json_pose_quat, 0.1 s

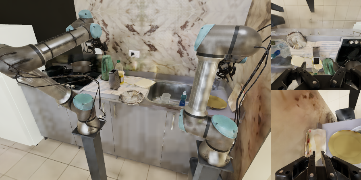R 545 -532 244, -1 -56 -83, 3 83 -56, 22. L 376 452 412, 44 2 -90, -1 100 2, 87. Camera -630 -124 705, 84 25 -48, 28 -96 0
{"right": {"position": [0.545, -0.532, 0.244], "rotation": [0.001, 0.013, 0.956, -0.293], "gripper": 0.022}, "left": {"position": [0.376, 0.452, 0.412], "rotation": [0.228, -0.002, 0.974, 0.010], "gripper": 0.087}}

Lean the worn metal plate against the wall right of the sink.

{"right": {"position": [0.549, -0.440, 0.217], "rotation": [0.001, 0.008, 0.941, -0.340], "gripper": 0.030}}
